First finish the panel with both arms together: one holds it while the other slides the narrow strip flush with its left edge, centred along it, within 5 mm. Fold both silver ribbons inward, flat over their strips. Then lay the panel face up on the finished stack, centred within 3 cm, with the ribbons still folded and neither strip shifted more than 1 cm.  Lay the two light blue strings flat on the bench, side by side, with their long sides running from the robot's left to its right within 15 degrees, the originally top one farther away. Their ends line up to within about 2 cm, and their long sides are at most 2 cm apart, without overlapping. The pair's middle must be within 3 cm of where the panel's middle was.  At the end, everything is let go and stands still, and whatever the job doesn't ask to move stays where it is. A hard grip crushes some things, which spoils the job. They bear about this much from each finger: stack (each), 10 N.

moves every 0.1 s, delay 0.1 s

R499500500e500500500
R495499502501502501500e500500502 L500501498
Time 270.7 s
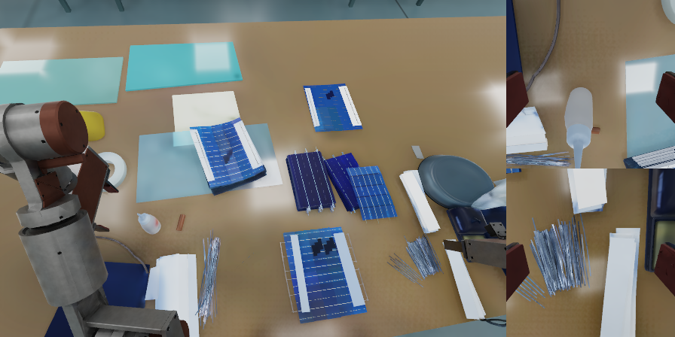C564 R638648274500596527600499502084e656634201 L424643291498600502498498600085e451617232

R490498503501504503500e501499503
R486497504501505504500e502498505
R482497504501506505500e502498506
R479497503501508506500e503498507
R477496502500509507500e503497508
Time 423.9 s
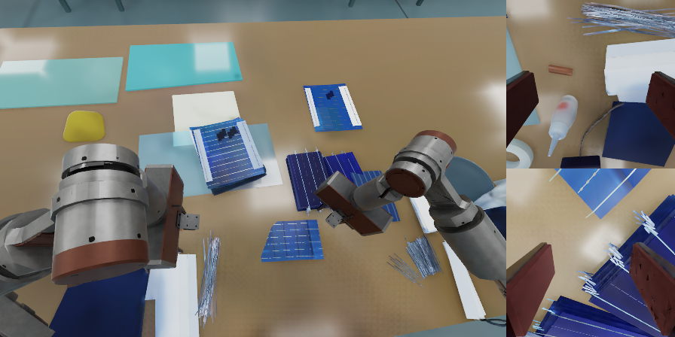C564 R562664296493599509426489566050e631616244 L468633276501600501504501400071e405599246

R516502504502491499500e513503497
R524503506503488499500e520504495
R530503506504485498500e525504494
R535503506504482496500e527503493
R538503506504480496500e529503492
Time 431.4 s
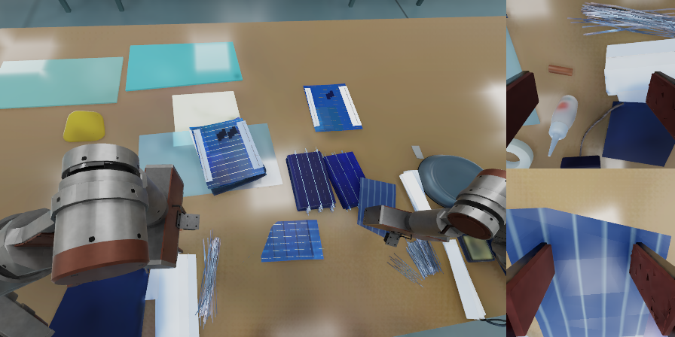C564 R598670290506597522404500529050e659621231 L468633276501600501504501400071e405599246

R493500489500506500500
R496501493500504500500
R496501494500503500500
R495501492500504500500
R495501492499504500500
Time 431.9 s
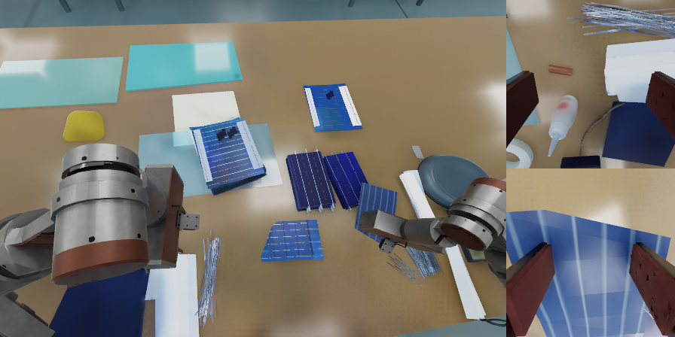C564 R595670285508597522407499537050e655623230 L468633276501600501504501400071e405599246

R495500494499503500500
R495500494500503500500
R496501494500503500500
R497501494500503500500
R497500495
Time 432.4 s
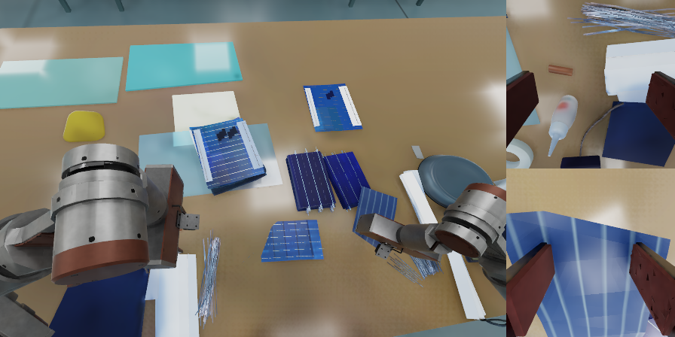C564 R593670283509597521409499542050e653624229 L468633276501600501504501400071e405599246

R497500495500502500500
R497500495
R497501496500501500500
R498501497500502499500
R498500497
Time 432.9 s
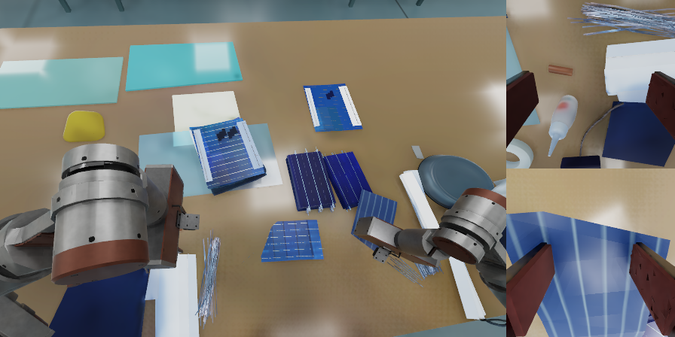C564 R592670281510597521411499545050e651625228 L468633276501600501504501400071e405599246

R498500497
R499500498499501500500
R499501498
R498501497
R498500497500501500500
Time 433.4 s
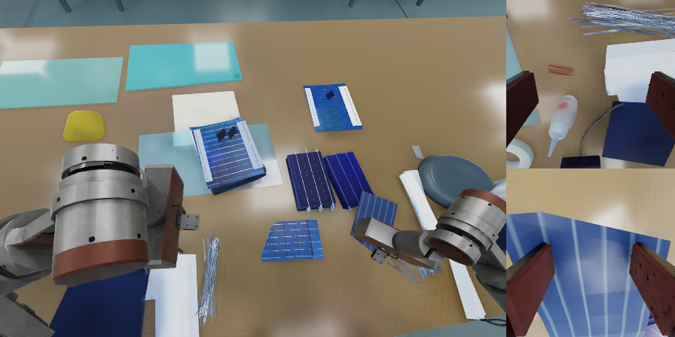C564 R591670280511597520411500546050e650626228 L468633276501600501504501400071e405599246

R499500498
R499500498
R499500498500501500500
R499501497
R498501497500501500500
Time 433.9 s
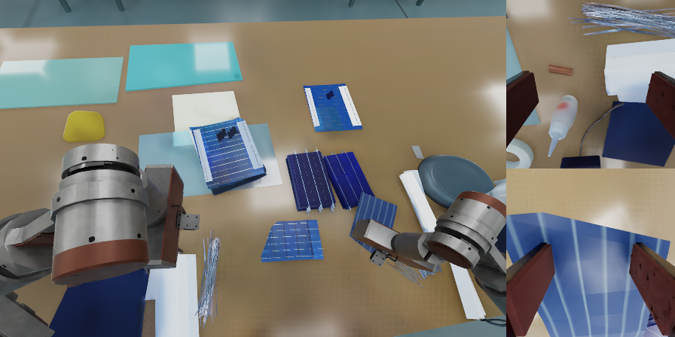C564 R590670278511597520412500548050e649626228 L468633276501600501504501400071e405599246

R498500498
R499500498500501500500
hold
hold
hold
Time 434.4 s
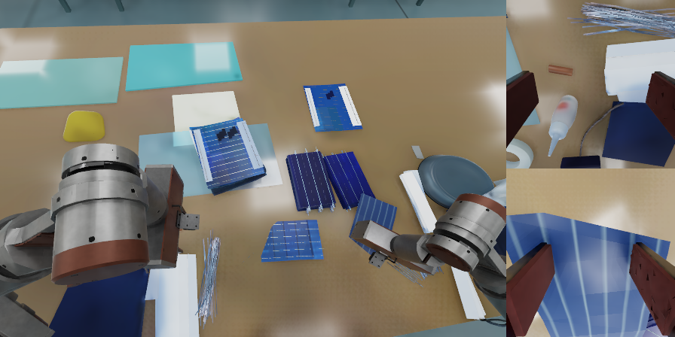C564 R590670278511597520413500549050e648626227 L468633276501600501504501400071e405599246

hold
hold
hold
R500500500
hold
R500499500
R500498500
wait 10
R497500495500501500500
R494501491500503500500
R492501489500503500500
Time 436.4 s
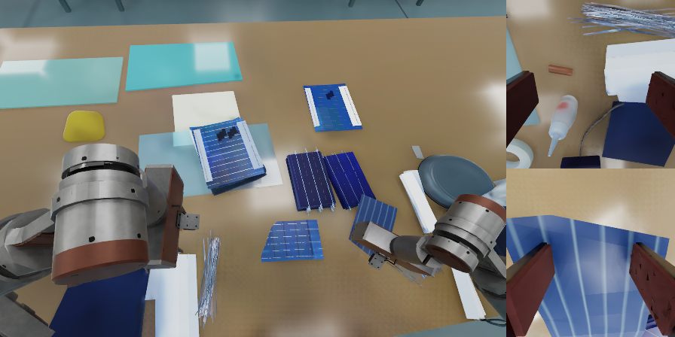C564 R589670276512597519414500551050e647627227 L468633276501600501504501400071e405599246

R492502489500502500500
R492502489500502500500
R492502489500503500500
R492501489
R492501489500502500500
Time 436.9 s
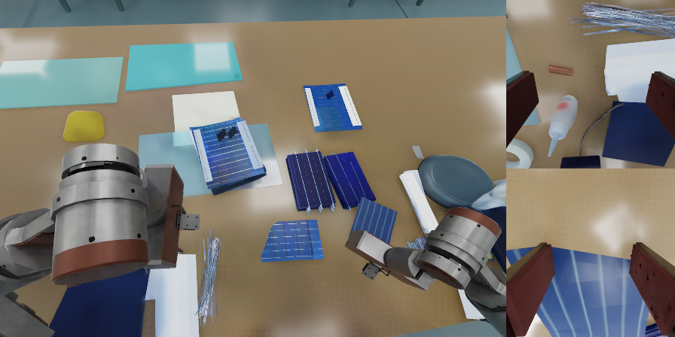C564 R585671270512597519416500554050e643629224 L468633276501600501504501400071e405599246

R492501489500503500500
R491501489500503500500
R491501489500503500500
R491501490
R495501493
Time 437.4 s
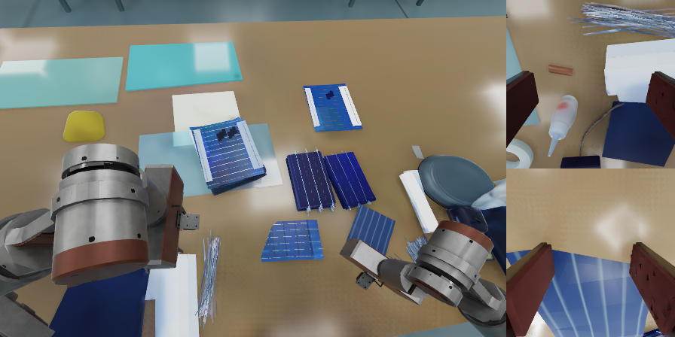C564 R581671265513597519419499559050e639630222 L468633276501600501504501400071e405599246

R495500494500502500500
R494500493
R494500493499502500500
R495500494
R495501494500502500500
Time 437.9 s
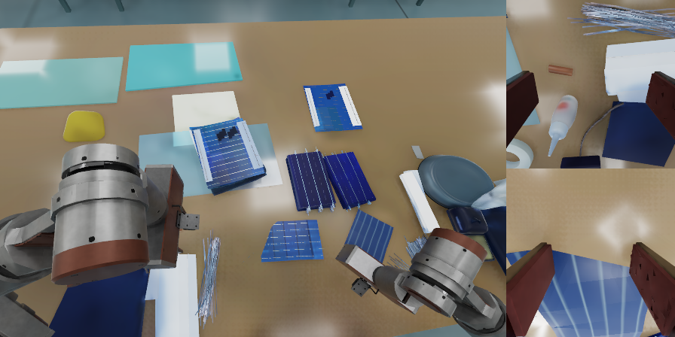C564 R578671262514597518421500562050e636631221 L468633276501600501504501400071e405599246

R495501494
R495500495500501500500
R496500496
R496501496500501500500
R497501496500502500500
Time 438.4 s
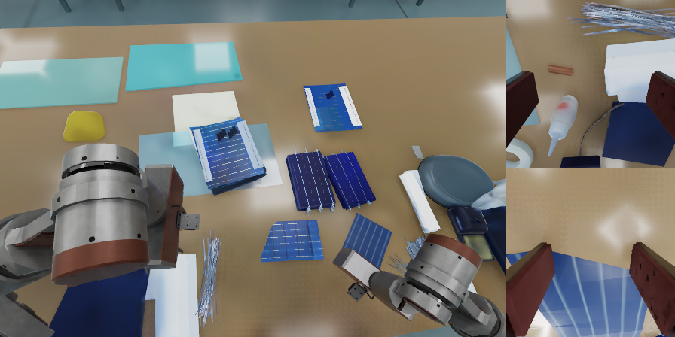C564 R576671259514597518423499564050e633632220 L468633276501600501504501400071e405599246

R497500496
R497500497
R497500497500501500500
R498500498
R498501498
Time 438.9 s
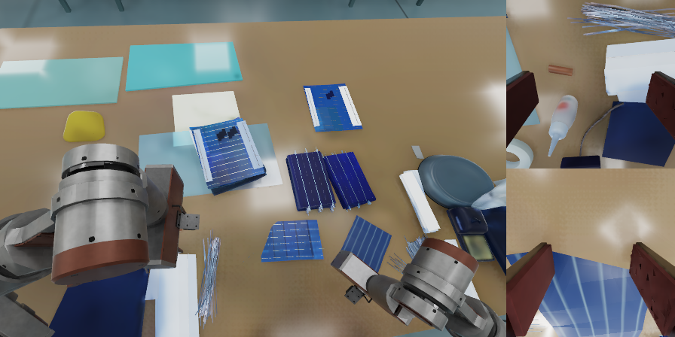C564 R575671258515597518424499565050e632632219 L468633276501600501504501400071e405599246

R498501498500501500500
R498500498
R498500498
R499500498
R499500498500501500500
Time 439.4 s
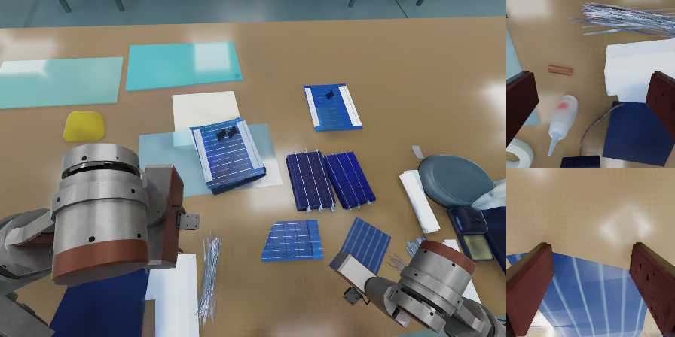C564 R574671257515597518425499566050e631633218 L468633276501600501504501400071e405599246

R498501498
R498501498
R498500498500501500500
R498500498
R498500498
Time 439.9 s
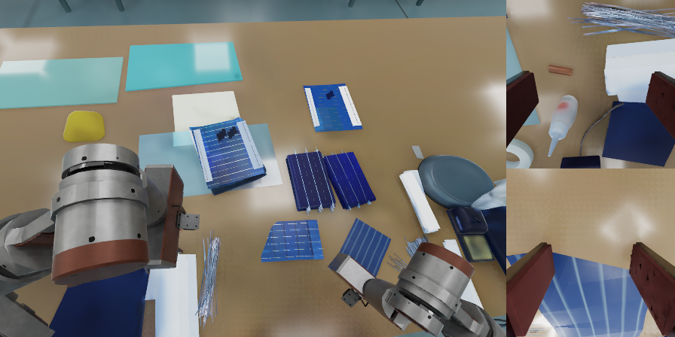C564 R573671256515597518426499568050e630633218 L468633276501600501504501400071e405599246

hold
hold
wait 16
R497500495500499500500
R494500491500497500500
R492500489
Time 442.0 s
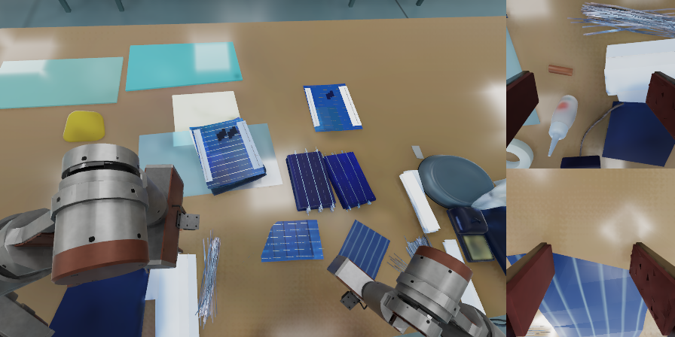C564 R572671254515597518425499567050e629633217 L468633276501600501504501400071e405599246

R492500490
R495500494
R495500494
R494500493500501500500
R494501494
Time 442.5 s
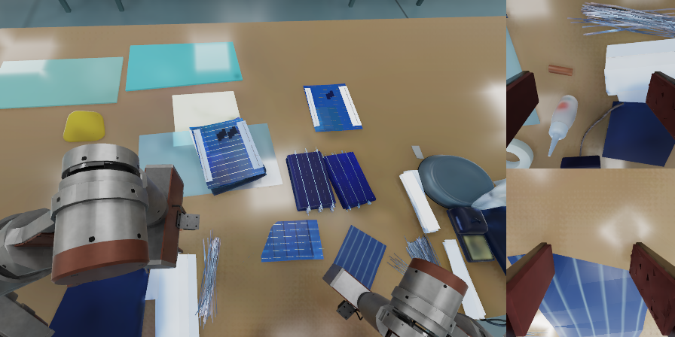C564 R568671250515597518425499566050e626634215 L468633276501600501504501400071e405599246

R494501495500503500500
R494500495500504500500
R494500495
R495500496500502500500
R495500496500503500500
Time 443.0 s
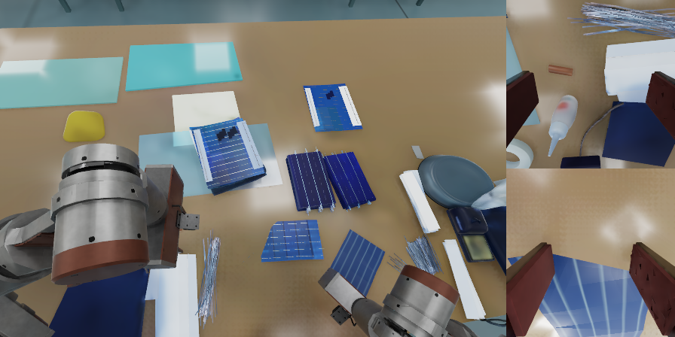C564 R565671247516597518428499570050e622634214 L468633276501600501504501400071e405599246

R495500497500503500500
R496500498500503500500
R497500498
R497500498500502500500
R497500498500503500500
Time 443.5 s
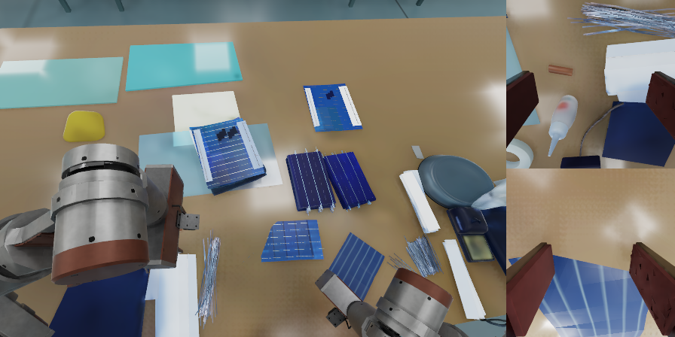C564 R564671246517597517431499573050e620634213 L468633276501600501504501400071e405599246

R497500498
R497500498500501500500
R498501499500502500500
R498501499
R498500499500502500500
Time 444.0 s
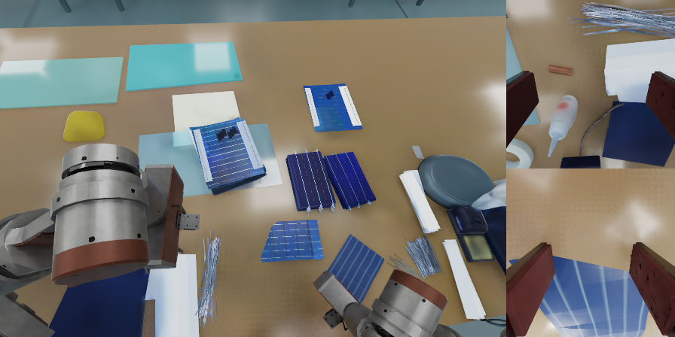C564 R562671245517597516434499575050e618634212 L468633276501600501504501400071e405599246

R498500499
R498500499500502500500
R498500499500503500500
R497500499
R497500499500502500500
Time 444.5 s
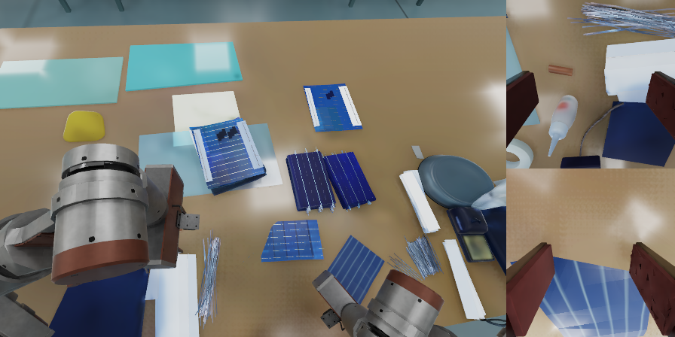C564 R561671245518597516437499578050e616634211 L468633276501600501504501400071e405599246

R498500499
R498500499499502500500e499498504
Re501498505
hold
hold
